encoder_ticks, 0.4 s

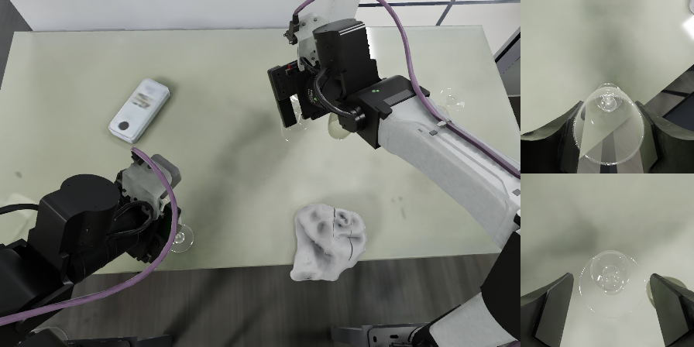R joints 25 103 79 -19 0 0, 439 -108 137, 67 31 -68, 42 -91 0, 82. L joints -40 55 42 -29 0 0, 217 131 149, 58 -47 -67, -63 -77 0, 51. Camera 58 -5 718, 37 -3 -93, -4 -100 2
2327,3221,2946,1837,2047,2044,82,1599,2678,2532,1719,2047,2048,51

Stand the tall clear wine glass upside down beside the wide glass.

2304,3096,2946,1743,1990,2102,82,1683,2726,2740,1590,2154,1999,11
